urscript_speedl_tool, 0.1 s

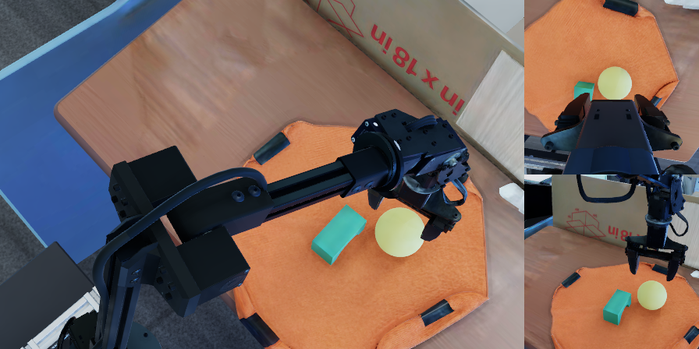R 149 742 281, -1 100 0, 83 1 -56, 56. Camera 835, 0 92 40, 100 0 0

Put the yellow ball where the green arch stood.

speedl(in_tool([-0.020, -0.015, 0.040, 0.03, -0.16, 0.02]), a=5)
rq_move(2)
